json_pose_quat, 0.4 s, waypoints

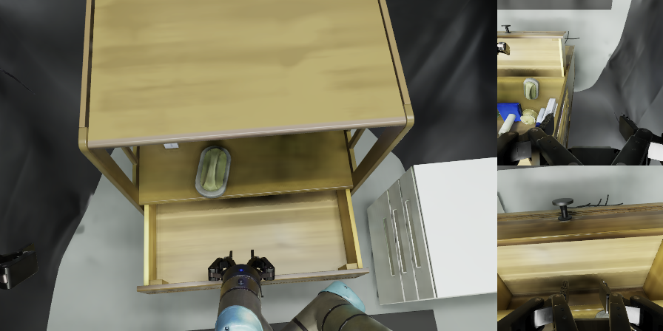R 391 27 206, 53 -3 -85, 7 100 1, 44. L 372 364 574, 46 -1 -89, 1 100 0, 87. Camera 257 24 1170, 34 -3 -94, -8 -100 0
{"right": {"position": [0.391, 0.027, 0.206], "rotation": [0.274, 0.034, 0.961, -0.007], "gripper": 0.044}, "left": {"position": [0.372, 0.364, 0.574], "rotation": [0.235, 0.003, 0.972, -0.002], "gripper": 0.087}}

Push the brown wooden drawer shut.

{"right": {"position": [0.294, 0.000, 0.159], "rotation": [0.298, -0.001, 0.955, -0.002]}}
